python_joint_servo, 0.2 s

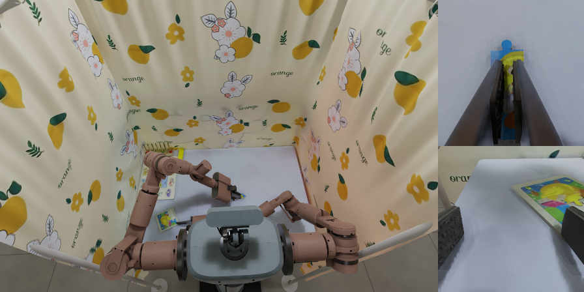R joints -55 102 146 76 -53 -28 -79, 178 265 20, 6 95 -32, 100 -7 0, 82. L joints -30 111 -132 90 -50 14 108, 362 -66 21, -5 -68 -73, -100 8 0, 6. Camera -164 35 1288, 57 -1 -82, -5 -100 -3
right.servo_j([-0.962, 1.781, 2.550, 1.330, -0.925, -0.487, -1.378])
right.gripper.move(0.082)
left.servo_j([-0.529, 1.932, -2.302, 1.564, -0.870, 0.237, 1.886])
left.gripper.move(0.006)

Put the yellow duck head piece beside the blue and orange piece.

left.servo_j([-0.524, 1.923, -2.314, 1.565, -0.813, 0.226, 1.837])
left.gripper.move(0.002)
